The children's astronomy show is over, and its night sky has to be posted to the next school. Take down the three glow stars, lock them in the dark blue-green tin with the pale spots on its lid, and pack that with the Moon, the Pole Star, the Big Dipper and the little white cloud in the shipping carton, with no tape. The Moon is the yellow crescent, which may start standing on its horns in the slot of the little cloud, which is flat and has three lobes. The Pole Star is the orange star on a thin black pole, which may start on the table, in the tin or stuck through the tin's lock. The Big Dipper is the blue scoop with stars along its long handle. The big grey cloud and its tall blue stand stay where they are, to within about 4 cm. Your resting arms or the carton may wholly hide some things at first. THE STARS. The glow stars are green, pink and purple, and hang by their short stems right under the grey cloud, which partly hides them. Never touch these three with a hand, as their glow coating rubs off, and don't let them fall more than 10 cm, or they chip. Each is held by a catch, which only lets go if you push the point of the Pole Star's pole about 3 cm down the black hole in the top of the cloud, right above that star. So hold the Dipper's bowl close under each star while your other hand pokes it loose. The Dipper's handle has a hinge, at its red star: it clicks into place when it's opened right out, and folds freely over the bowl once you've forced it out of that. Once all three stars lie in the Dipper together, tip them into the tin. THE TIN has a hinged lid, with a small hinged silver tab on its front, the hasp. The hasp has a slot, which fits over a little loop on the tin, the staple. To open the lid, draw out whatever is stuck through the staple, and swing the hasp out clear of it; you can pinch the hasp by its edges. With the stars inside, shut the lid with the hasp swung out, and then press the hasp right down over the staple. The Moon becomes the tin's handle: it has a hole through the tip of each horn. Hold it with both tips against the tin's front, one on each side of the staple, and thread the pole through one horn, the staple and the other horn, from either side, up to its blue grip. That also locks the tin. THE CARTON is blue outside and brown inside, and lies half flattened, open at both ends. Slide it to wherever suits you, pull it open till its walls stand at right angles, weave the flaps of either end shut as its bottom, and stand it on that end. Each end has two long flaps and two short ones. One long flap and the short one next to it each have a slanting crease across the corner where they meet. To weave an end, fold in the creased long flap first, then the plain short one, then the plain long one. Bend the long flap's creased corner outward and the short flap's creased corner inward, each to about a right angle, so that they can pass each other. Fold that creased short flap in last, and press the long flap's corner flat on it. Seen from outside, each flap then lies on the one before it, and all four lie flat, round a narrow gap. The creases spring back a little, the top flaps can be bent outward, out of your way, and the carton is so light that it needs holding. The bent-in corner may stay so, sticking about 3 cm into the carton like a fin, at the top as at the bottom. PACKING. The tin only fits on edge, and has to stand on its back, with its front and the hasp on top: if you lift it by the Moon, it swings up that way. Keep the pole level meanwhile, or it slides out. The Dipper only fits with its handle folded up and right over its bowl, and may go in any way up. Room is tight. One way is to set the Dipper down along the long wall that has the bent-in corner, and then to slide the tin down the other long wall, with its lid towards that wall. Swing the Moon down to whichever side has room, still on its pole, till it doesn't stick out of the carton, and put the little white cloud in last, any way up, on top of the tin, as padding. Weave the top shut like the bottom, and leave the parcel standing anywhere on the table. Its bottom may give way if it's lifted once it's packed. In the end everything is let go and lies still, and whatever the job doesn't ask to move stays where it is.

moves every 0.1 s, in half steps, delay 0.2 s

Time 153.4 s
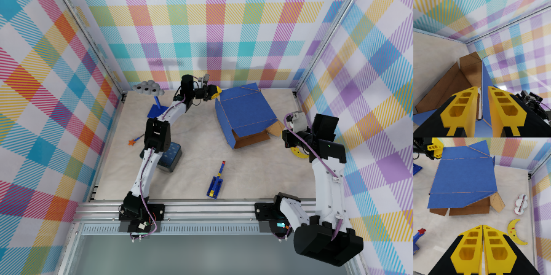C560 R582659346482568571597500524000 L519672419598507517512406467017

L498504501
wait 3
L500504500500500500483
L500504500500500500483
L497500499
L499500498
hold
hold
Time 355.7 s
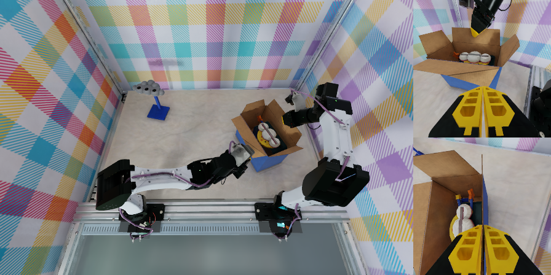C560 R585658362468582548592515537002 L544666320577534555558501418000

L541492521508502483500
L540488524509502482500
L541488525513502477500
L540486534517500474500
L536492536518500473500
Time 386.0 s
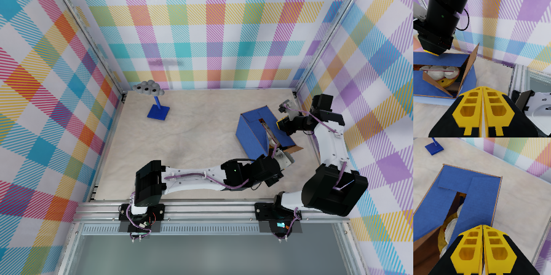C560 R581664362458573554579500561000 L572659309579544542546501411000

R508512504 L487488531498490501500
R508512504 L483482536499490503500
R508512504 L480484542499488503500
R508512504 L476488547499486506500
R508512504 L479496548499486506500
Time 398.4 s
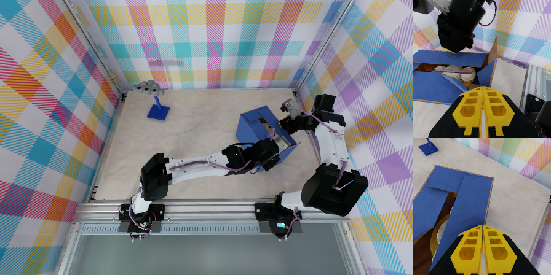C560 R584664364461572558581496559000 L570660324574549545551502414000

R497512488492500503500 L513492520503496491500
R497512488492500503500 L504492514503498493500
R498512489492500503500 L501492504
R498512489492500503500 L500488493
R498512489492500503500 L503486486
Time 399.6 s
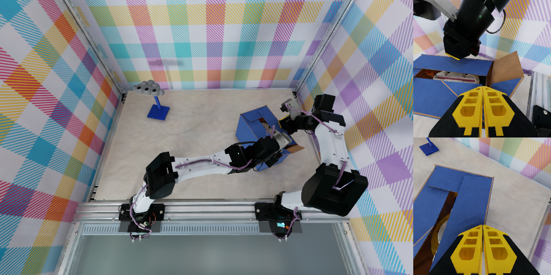C560 R583664364461572558581497559000 L573660329575544549554501416000

R498512489492500503500 L478470467500512500500
R498512489492500503500 L458450434499524503500
R498512489492500503500 L435442428498528504500
R498512489492500503500 L429436437498530504500
R498512489492500503500 L429452451498528504500
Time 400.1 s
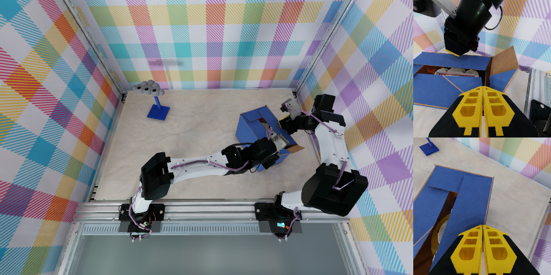C560 R583664364461572558581497559000 L569659325576545547552501414000

R498512489492500503500 L454482468497520507500
R498512489492500503500 L461502478497516509500
R498512489492500503500 L462510490497512509500
R498512489492500503500 L455508494497510509500
R498512489492500503500 L456492496497508507500
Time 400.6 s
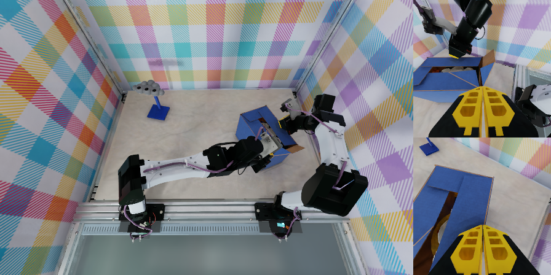C560 R583664364461572558581497559000 L559651317581545537541501409000

R498512489492500503500 L466482496498508504500
R498512489492500503500 L469486494498508504500
R498512489492500503500 L472494495499506506500
R498512489492500503500 L471500496497506507500
R498512489492500503500 L471498496497506507500
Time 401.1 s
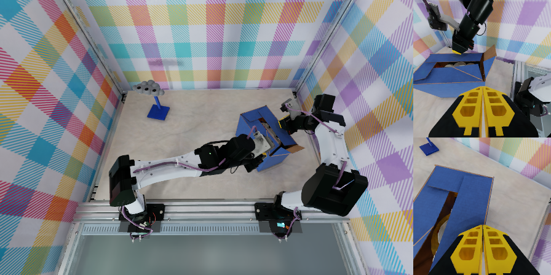C560 R583664364461572558581497559000 L553649317582546535539501408000

R498512489492500503500 L473496496498506504500
R498512489492500503500 L479496497498506504500
R498512489492500503500 L485498496498506504500
R498512489492500503500 L491498497498506504500
R498512489492500503500 L491498497498504504500
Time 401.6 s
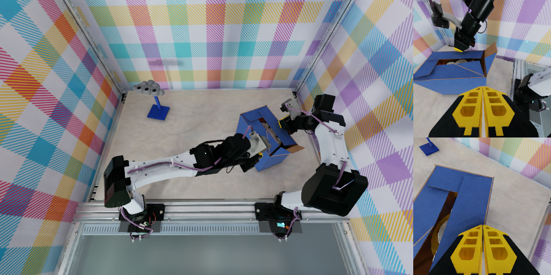C560 R583664364461572558581497559000 L551649317582546535539501408000

R498512489492500503500 L491500497498504504500
R498512489492500503500 L491496497
R498512489492500503500 L493494497
R498512489492500503500 L498494497
R498512489492500503500
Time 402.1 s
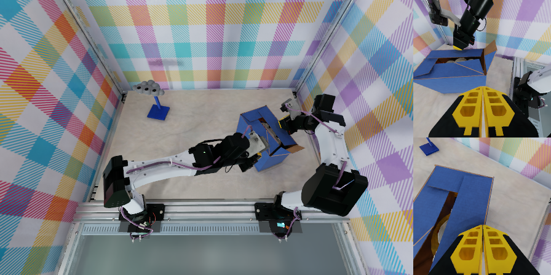C560 R583664364461572558581497559000 L549650317581548533537500407000

R498512489492500503500
R498512489492500503500
R498512489492500503500 L503496501
R498512489492500503500 L503496501
R498512489492500503500 L503496501
R498512489492500503500 L503496501
R498512489492500503500 L503496501
R498512489492500503500 L503496501
R498512489492500503500 L503496501
R498512489492500503500 L495508528499506506500
R498512489492500503500 L486518555497512509500
R498512489492500503500 L483524564496514512500
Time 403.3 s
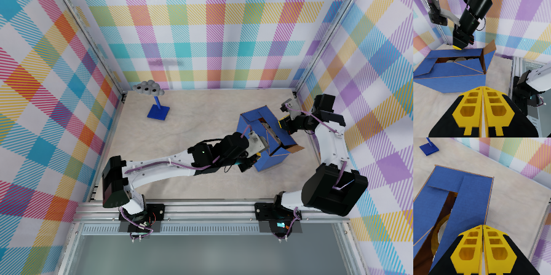C560 R583664364461572558581497559000 L549649317581549532536500407000

R498512489492500503500 L485538571496514515500
R498512489492500503500 L491554562493514519500
R498512489492500503500 L491560566492514520500
R498512489492500503500 L490558574491512518500
R498512489492500503500 L491554576492510517500
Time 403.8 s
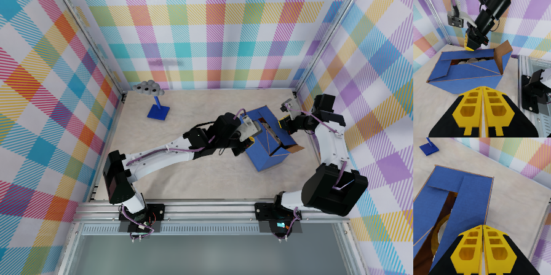C560 R583664364461572558581497559000 L544649334580552529534501406000

R498512489492500503500 L494552569493510514500
R498512489492500503500 L509556567493512514500
R498512489492500503500 L523562566492512513500
R498512489492500503500 L525558544492510510500
R498512489492500503500 L530562540492510510500
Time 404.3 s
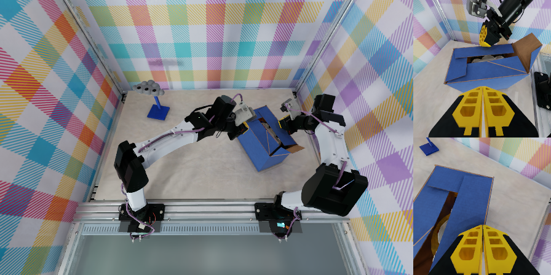C560 R583664364461572558581497559000 L543652351578556528532502405000

R498512489492500503500 L535560541493510507500
R496514483489500502500 L534554540495508503500
R493518478486498504500 L519564528495504503500
R491490480487492502500 L506574508494504506500
R492460481487484502500 L506574501493504504500
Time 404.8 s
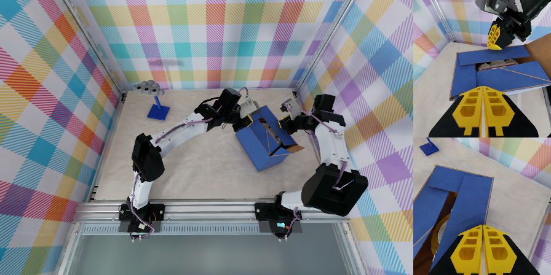C560 R583664364461572558581497559000 L548656359579556525529503404000

R487456456486470497500 L504574499493504507500
R488450438493460493500 L503562501492502506500
R486448422502452489500 L506548501495502503500
R486446418507446488500 L506548501495502503500
R494448448513460491500 L506550501493502504500
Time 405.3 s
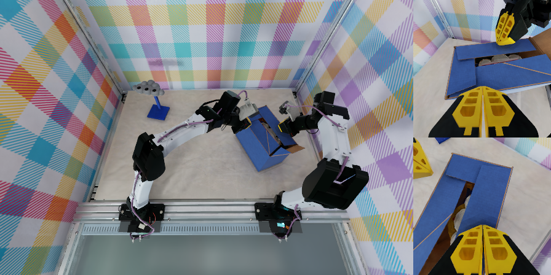C560 R580664353454581537569507572000 L548661359578558525529502404000

R496444455518460491500 L506548501493502504500
R499442455519460489500 L506546501493502504500
R502452456519456485500 L503546501493502504500
R502468456517454482500 L503538501495502503500
R502492470515456476500 L500522500
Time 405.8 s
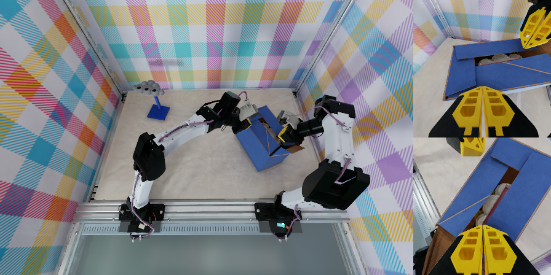C560 R577661340448584519548510587000 L548664359578559523528501404000

R499506481513458472500 L500518500
R486502493511472481500 L497516499
R479496505512488489500 L497516499496500505500
R477488513515498497500 L496516498496500505500
R471486515514502500500 L496516498497498507500
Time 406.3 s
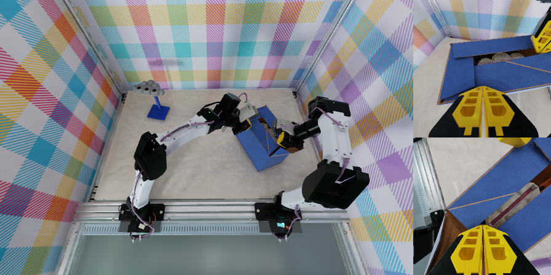C560 R575664335455589507527506596000 L549664360579557523527501404000

R478484517514504503500 L496516498497498507500
R477476520515504504500 L496516498497498507500
R480470523518506505500 L496514498497498507500
R475466524519504507500 L496514498497498507500
R478466524520504508500 L496514498497498507500
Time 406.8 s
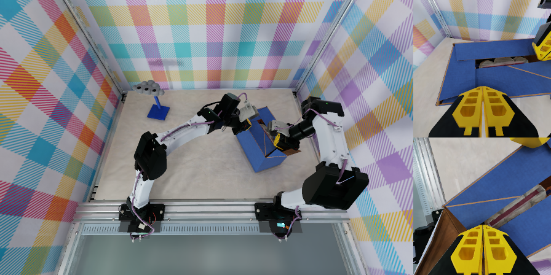C560 R572666334458591503526508596000 L549664360579557523527501404000

R478462524523504509500 L494514499496498505500
R475458527524502510500 L494512499
R470456527525502512500 L496510498
R472456526525502512500 L496510498
R477456527525502512500 L496510498
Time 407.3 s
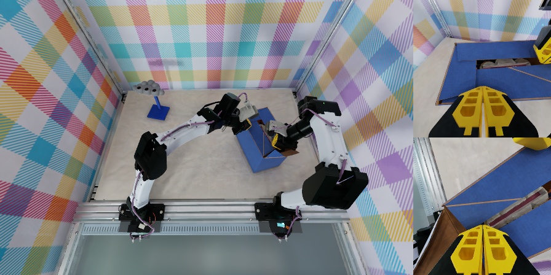C560 R570666333458591502525510596000 L549664360579557523527501404000

R480456528525502512500 L496510501
R480456528525502512500 L496510498
R480456528525502512500 L496510498
R481456529525504512500 L496510498
R482458527525502512500 L497510499
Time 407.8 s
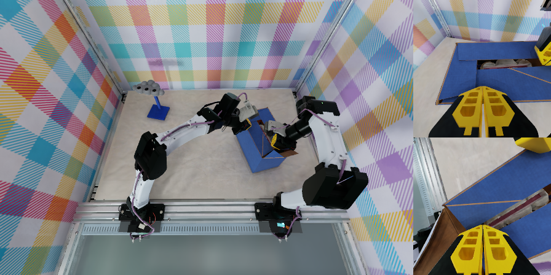C560 R569665333458591502525510596000 L549665360579557523527501404000

R491468526520504508500 L496510498
R499482520515502504500 L496510498
R506494516507502500500 L496510498
R507502510 L497510499
R506502506 L497510499
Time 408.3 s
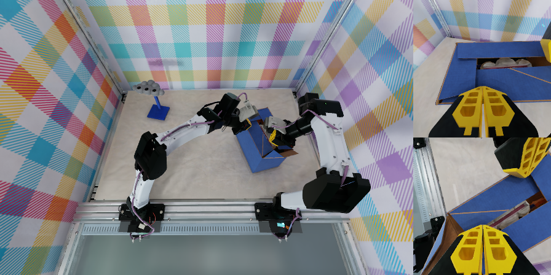C560 R566660336453588511525502597000 L549665360579557523527501404000

R505504504 L497510499
R506504501 L496508498
R504504499 L497508499
R504504499 L497508499
R504504499 L496508498
R504504499 L496508498
R504502499 L497508499
R504504499 L497508499
R504502499 L496508498
R504504499 L498508497
R492502503499502503500 L496508498
R480502506503504508500 L497508499
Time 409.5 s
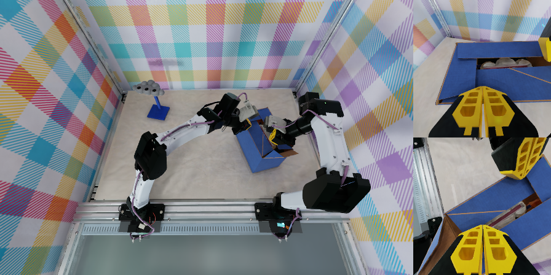C560 R566660337453587512525500597000 L549665360579557523527501404000

R470504506502502511500 L497508499
R462508501502500511500 L496508498
R464508493499498510500 L496508498
R471506488499498510500 L497508499
R479502490501498509500 L497508499
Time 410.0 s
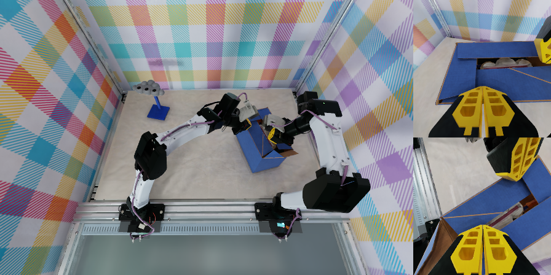C560 R565660338453587514527499596000 L549665360579557523527501404000

R481500489501498509500 L496508498
R480500485499496510500 L496508498
R479500483498496511500 L496510498
R496484483499502513500 L496508498
R513472487498510516500 L496508498
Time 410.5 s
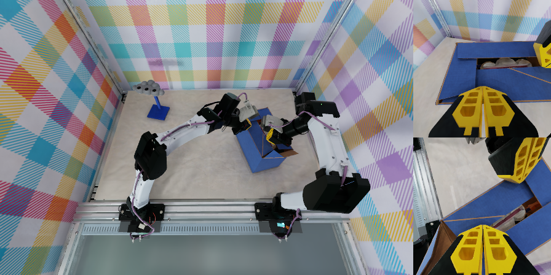C560 R564661338452587514527499596000 L549665360579557523527501404000

R531458489501520516500 L496508498
R542446494506526516500 L497508499
R537442487509530518500 L496508498
R529446478512536521500 L496508498
R522450471513540523500 L498508497
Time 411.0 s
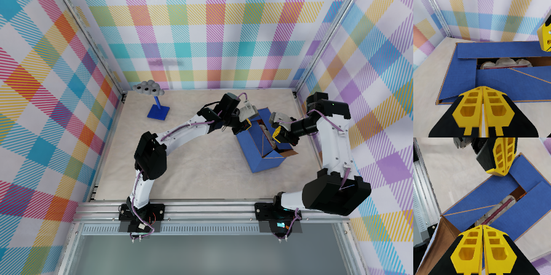C560 R572656339450583524542499591000 L549665360579557523527501404000

R518454469512544525500 L496508498
R517466472509544528500 L497508499
R520472477507546529500 L497508499
R523476480509546528500 L496508498
R524478479510546525500 L496508498
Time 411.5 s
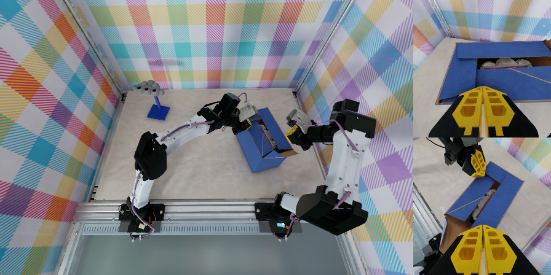C560 R579647335453576545565496576000 L549665360579557523527501404000

R527482475511548519500 L497508499
R529484475513548515500 L497508499
R533490473512548514500 L496508498
R535494474512546511500 L496508498
R534496475511544509500 L496508498
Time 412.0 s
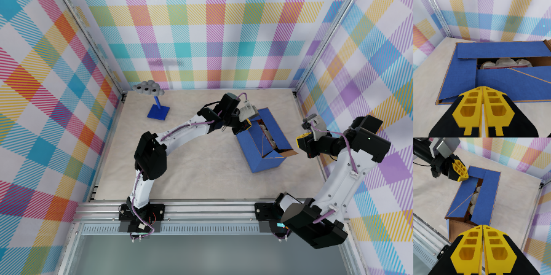C560 R587644327467569565589499546000 L549665360579557523527501404000

R529498478510538508500 L496510498
R523498484509530506500 L496508498
R513498494508516504500 L497508499
R512500497508512504500 L496508498
R512502497507512503500 L496508498
